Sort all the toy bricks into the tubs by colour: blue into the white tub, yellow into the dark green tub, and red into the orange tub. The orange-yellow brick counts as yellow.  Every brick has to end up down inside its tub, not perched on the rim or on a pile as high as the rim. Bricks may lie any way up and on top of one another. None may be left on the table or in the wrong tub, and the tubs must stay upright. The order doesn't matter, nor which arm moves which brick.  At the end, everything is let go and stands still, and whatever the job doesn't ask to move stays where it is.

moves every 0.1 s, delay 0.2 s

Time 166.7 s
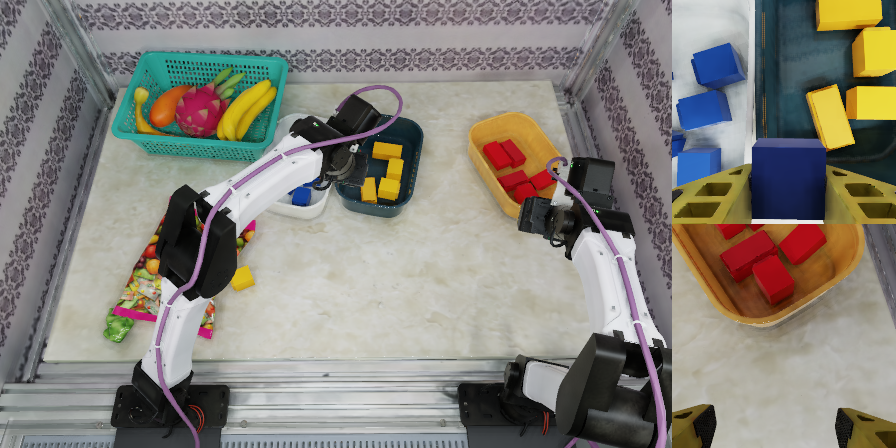C560 R593705369513584553597500477059 L499709403512587548597501474031

L478515575511504496490
L489523561510503496490
L497528551508502496490
L505524535506502497490
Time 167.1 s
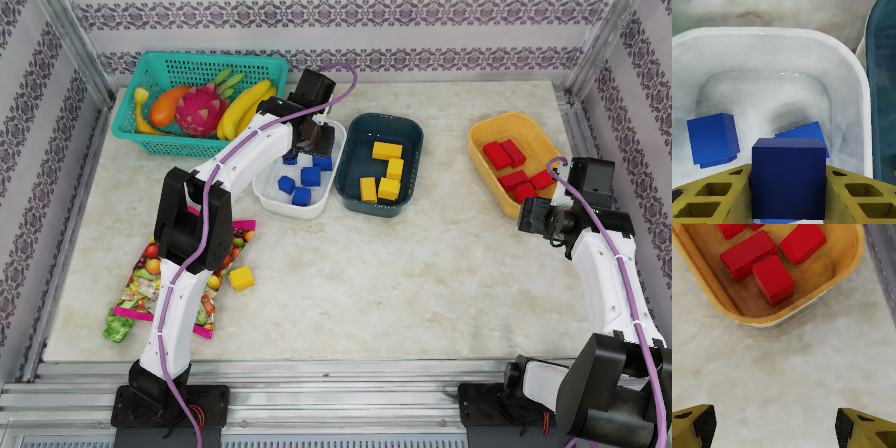C560 R593705369513584553597500477059 L485716426512584552597502475031

L508517527506502497490
L509508517505502497490
L508507510503501498490
L506505508
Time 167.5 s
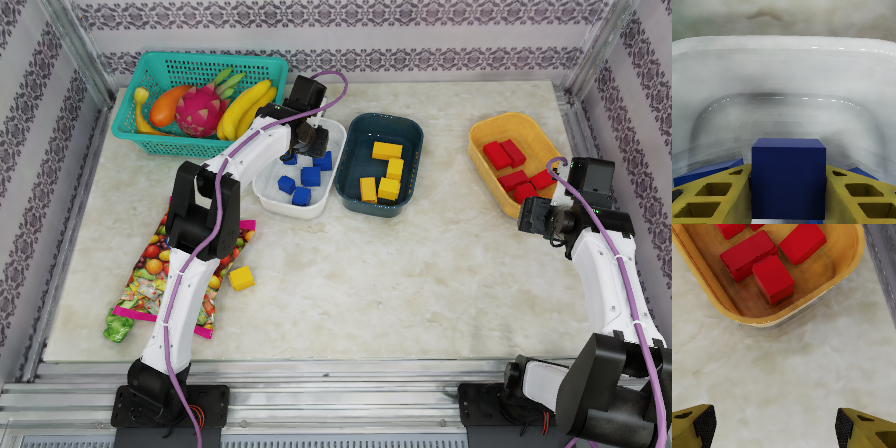C560 R593705369513584553597500477059 L483728433512584553597503474031

L506502508503501498490
L505501508502501498490
L506501508
L505501507502500498514
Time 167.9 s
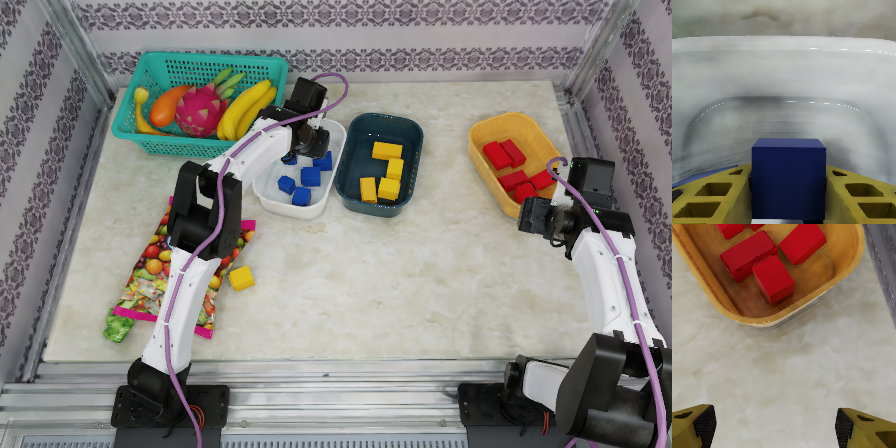C560 R593705369513584553597500477059 L483729434512584553596502474031

L505501507502500499514
L504500506502500499512
L503499504
L502498502
L502498502
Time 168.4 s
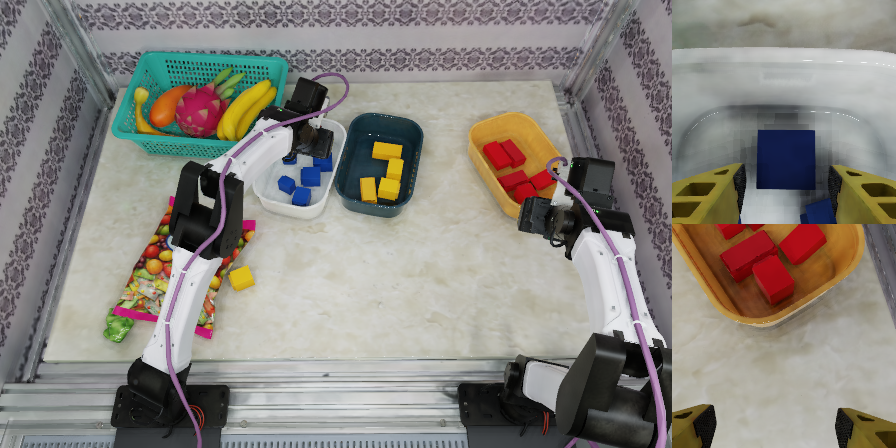C560 R593705369513584553597500477059 L484730435513583554596502473043

L502498501
L501498501
L501498500
hold
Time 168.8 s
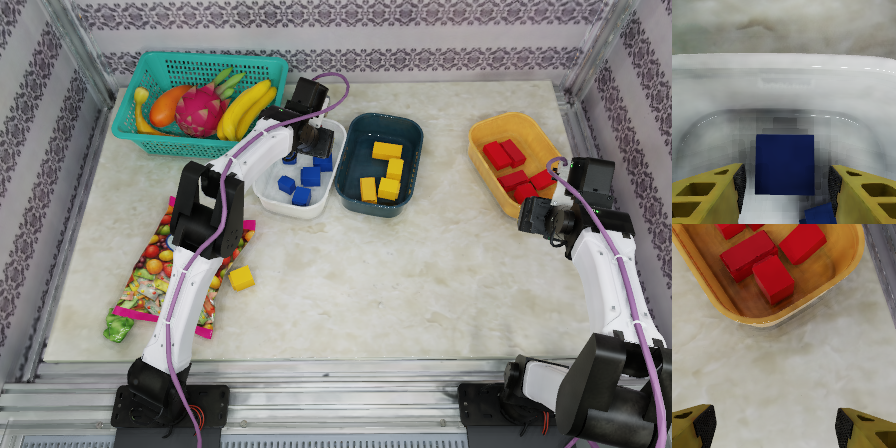C560 R593705369513584553597500477059 L484730436513583554596502473043

hold
L499498501
L500498501
L500498500
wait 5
L499483497
L499468493501500499500
R496499497500501499500 L495457490502500499500
R491499495499501497500 L491445487503499498500
R477499492497498495500 L493438475505496498500
R465500488495495494500 L496440463506495498500
R447504486490486494500 L493454445504492498500
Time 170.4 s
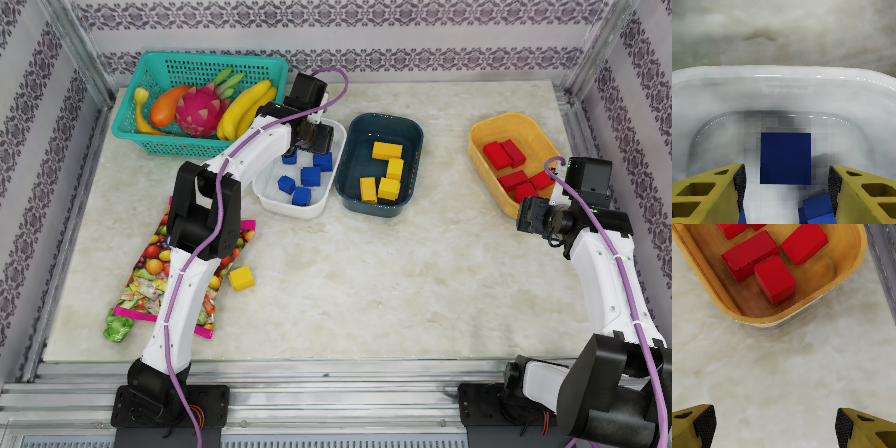C560 R592705370513584553598499478059 L484723435514582556596501474043

R436508485486479493500 L493463435504489498500
R424508485483469492500 L486472425503487499500
R418508487482461491500 L477474422503485499500
R417508486483455492500 L465477424503484499500
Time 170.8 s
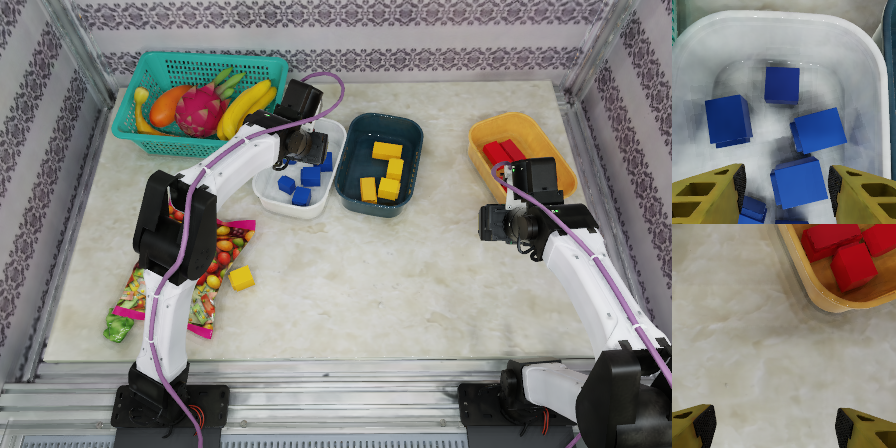C560 R571706368505587549600493502059 L481713417512582556598501478043

R418508484484449493500 L457479427504483499500
R420507483485446496495 L444484432502483500500
R420507482487444498495 L434489435501483501500
R420507482489442501495 L427492443499486502500
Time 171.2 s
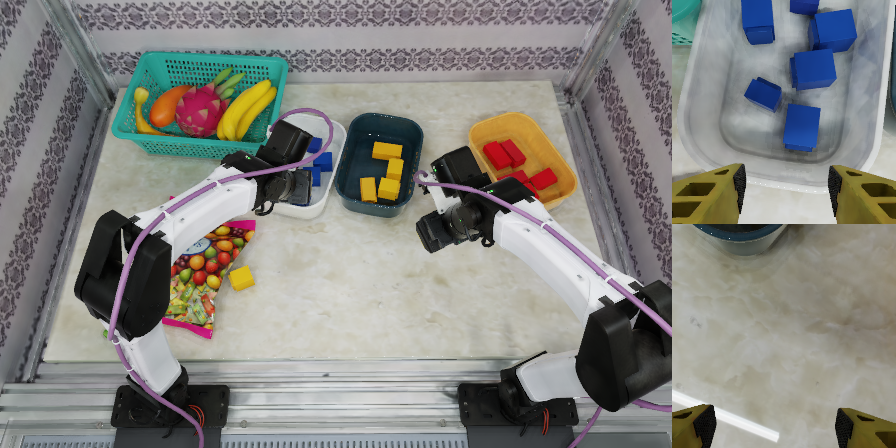C560 R543708366492593535587490548058 L472709391506583556599500489043

R420507480491441503500 L423497446497488502500
R419507480493442506500 L418498457497490503500
R419506478495442508500 L421501462497494503500
R416507478497444510500 L423500474498497503500
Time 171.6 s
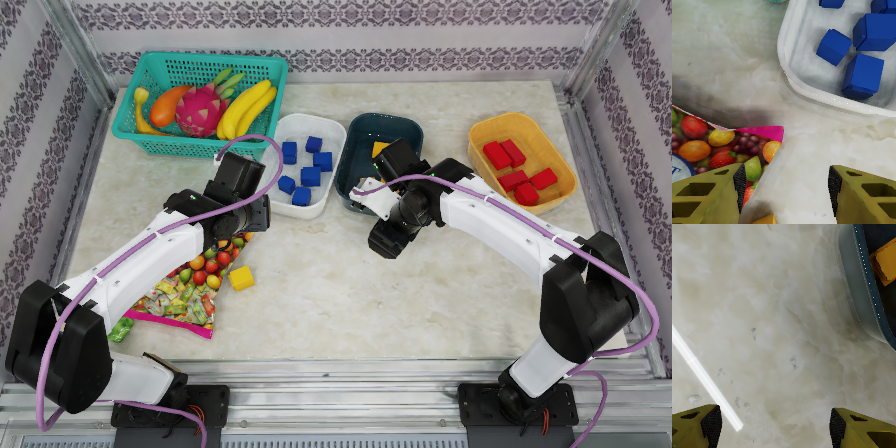C560 R516710365476595518547495588053 L451704375500580559600497503043

R414508479499446512500 L425500482498499503500
R414510479500452513495 L430501491498499503500
R415512480500458513495 L437501497497500502500
R422514481500468511500 L454505498496500501500
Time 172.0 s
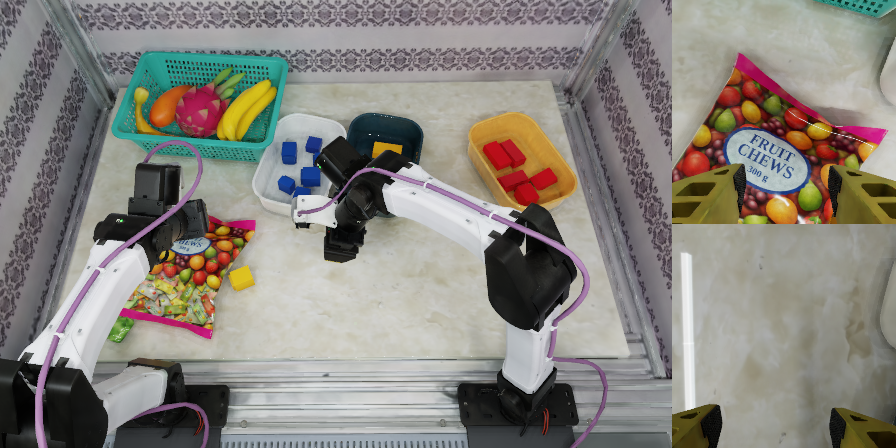C560 R489712362462592502496496600052 L423701372491578561598497518043

R429516483499475508500 L465506500496500501500
R445516484498483505500 L482504500498502500500
R458515486497488504500 L490502499499502500500
R482518488495494500500 L496499499
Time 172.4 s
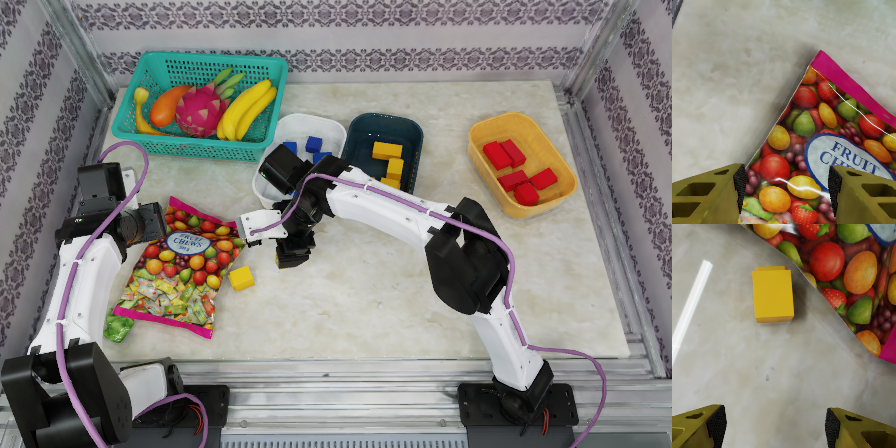C560 R464716360454588492466491593049 L405705370486582555597499525043

R497520491494497497500
R502517493494498497500 L500498500
R502514493494498497500 L500498500
R502513492494498498500 L500498500
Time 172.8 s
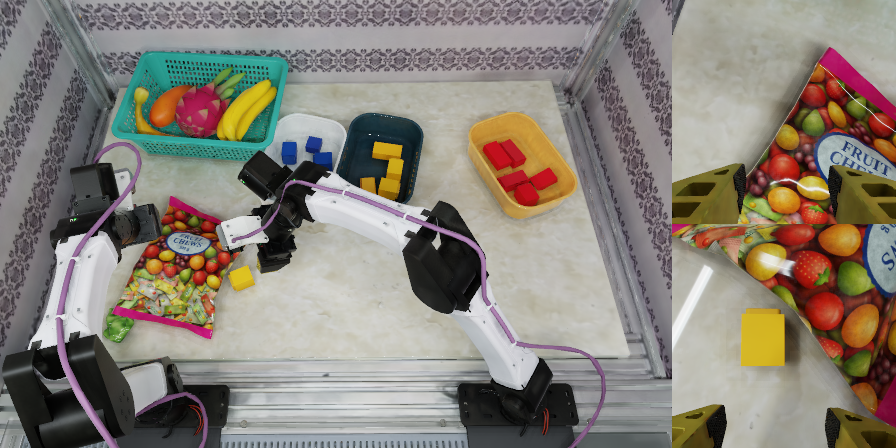C560 R457719359453587490461490592049 L404706370486583555597499525043

R501511491495498498500 L500498500
R501510491495498498500 L500498500
R501511491495498498500 L500498500
R502510493495498498500 L500498500
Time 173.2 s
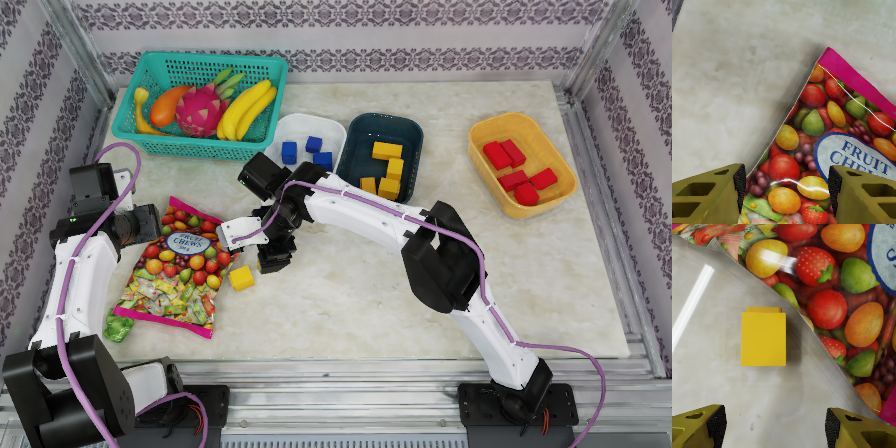C560 R457720359453588489461490592049 L404706370487583555597500524043

R502508494496498498500 L500498500
R501503496 L500498500
R500498498 L500498500
R499496500
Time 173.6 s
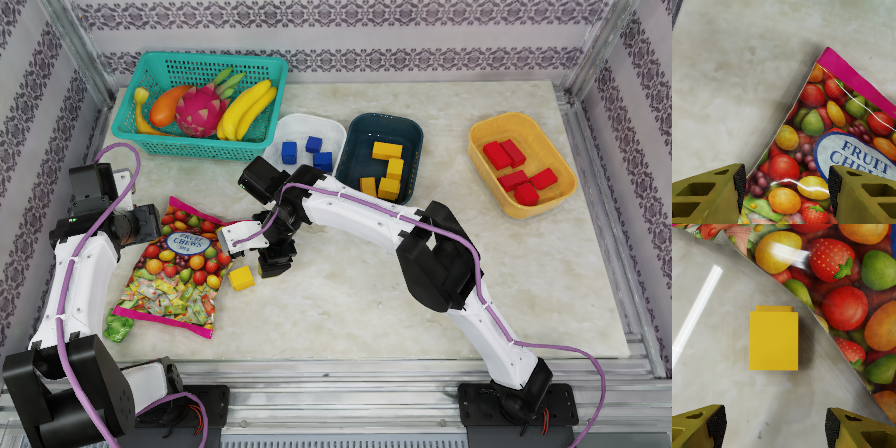C560 R457723357454588485460494591049 L404706370487582555597500523043

R500497501
R500498501
R500498501
hold
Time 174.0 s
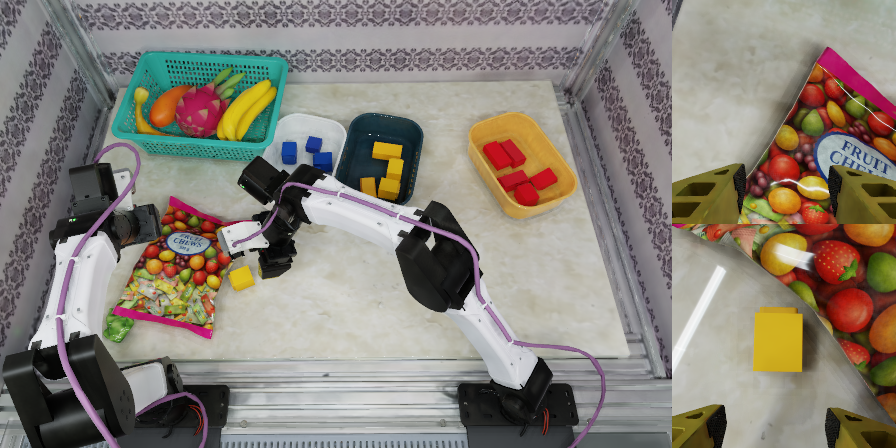C560 R457723357455588484459495591049 L404706370487582555597500523043

hold
hold
hold
hold
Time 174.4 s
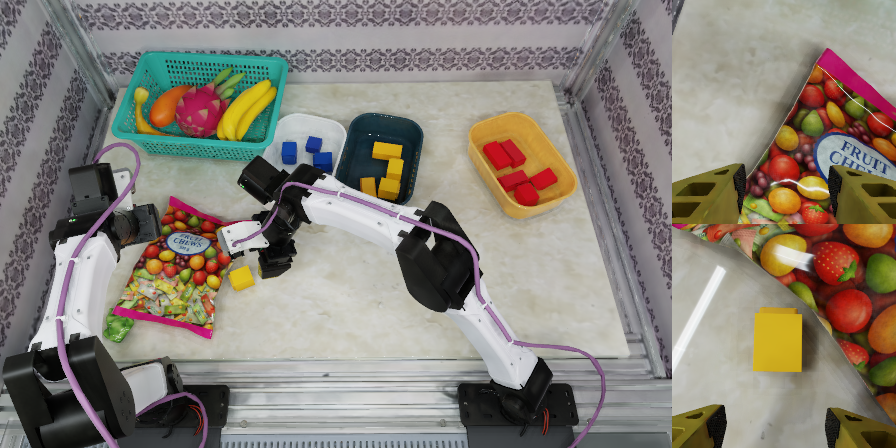C560 R457722357454588484459495591049 L404705370487582555597500523043

R495503500501501501500
R489507500502502502500
R486515500502502501500
R482522498502502501500
R482529498502502500500
R483530499502503500500
R486524500502503500500
R489519500501502501500
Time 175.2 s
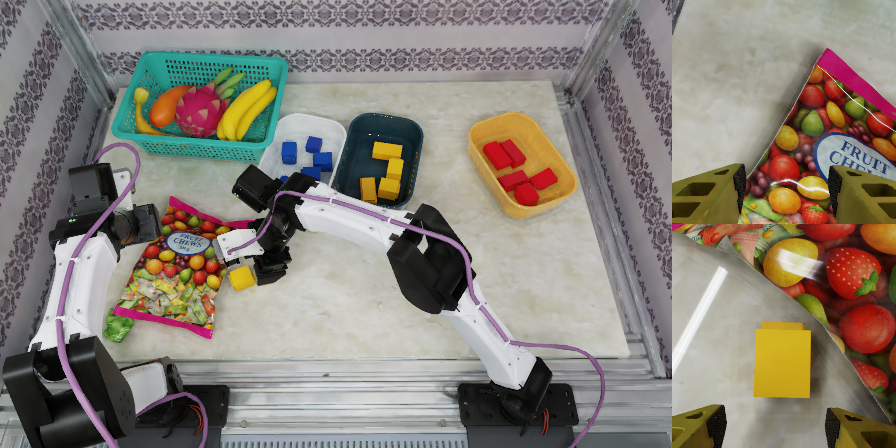C560 R454727355455588483458496591049 L404705370487582555597500523043

R492514501
R493511502
R494509502
R495509502
